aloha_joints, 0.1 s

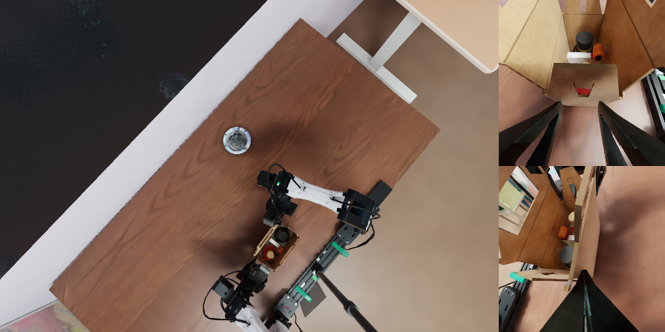R joints 20 111 80 -73 -46 -87, 252 -37 128, -39 61 -68, 92 27 -29, 0. L joints 2 77 35 -47 49 89, 193 133 95, 5 -76 -65, -100 -5 -1, 49. Camera 358 -5 1345, 10 -9 -99, -75 -66 -1
[0.033, 1.350, 0.611, -0.812, 0.863, 1.558, 0.51, 0.348, 1.940, 1.391, -1.270, -0.801, -1.513, 0.00]

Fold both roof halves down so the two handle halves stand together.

[0.033, 1.350, 0.611, -0.812, 0.862, 1.558, 0.51, 0.355, 1.827, 1.354, -1.288, -0.841, -1.515, 0.00]
